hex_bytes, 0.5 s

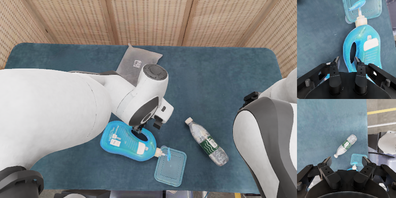R 269 521 127, -1 100 -1, -16 -1 -99, 85. L -19 761 195, -13 97 -20, -49 -24 -84, 40. Camera 834, 1 93 38, 100 -1 0

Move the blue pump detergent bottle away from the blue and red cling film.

80080080080080080000284E7C084A7F97F089B878
